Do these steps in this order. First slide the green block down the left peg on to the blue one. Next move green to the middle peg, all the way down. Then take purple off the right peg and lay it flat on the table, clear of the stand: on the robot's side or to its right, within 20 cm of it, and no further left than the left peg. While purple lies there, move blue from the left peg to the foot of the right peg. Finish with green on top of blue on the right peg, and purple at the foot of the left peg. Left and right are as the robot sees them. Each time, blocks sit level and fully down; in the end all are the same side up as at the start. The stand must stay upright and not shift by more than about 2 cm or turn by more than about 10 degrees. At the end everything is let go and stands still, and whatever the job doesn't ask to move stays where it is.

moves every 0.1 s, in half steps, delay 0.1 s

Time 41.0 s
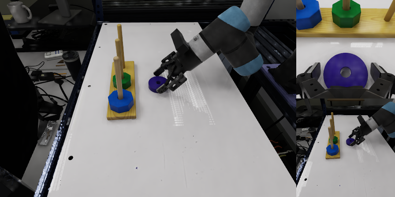C546 R507600363430571494492500600082

hold
hold
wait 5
R502456499
R502410499
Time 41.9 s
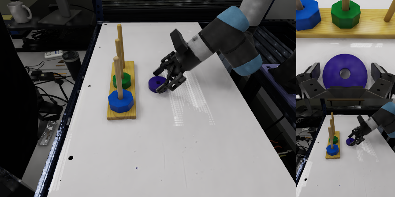C546 R506600363430571494492500600082

R504392471501516502500
R508388442501532502500
R511398415501548502500
R511404396501558502500
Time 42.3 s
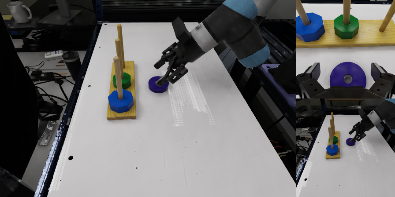C546 R507589360430571498497500600082

R510428416499546503500
R507448438499532503500
R504466464499518503500
R501480480501508502500
